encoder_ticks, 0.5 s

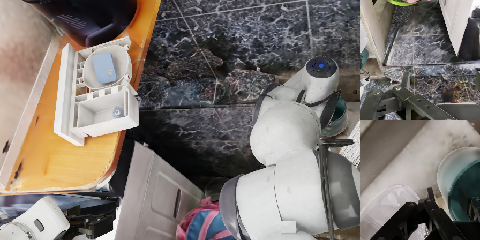R joints 21 53 -16 -96 33 147 118, 670 -137 135, 5 9 -99, 71 -70 -3, 38. L joints 2 -89 10 -167 9 105 3, 241 274 589, 46 1 -89, 1 100 2, 88. Camera 165 -197 1218, 39 41 -83, 17 -91 -37
2292,2647,1863,958,2419,3721,3388,38,2065,1032,2161,152,2153,3245,2087,88

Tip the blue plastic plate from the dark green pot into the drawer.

2306,2581,1842,934,2395,3686,3405,38,2065,1032,2161,152,2153,3245,2087,88
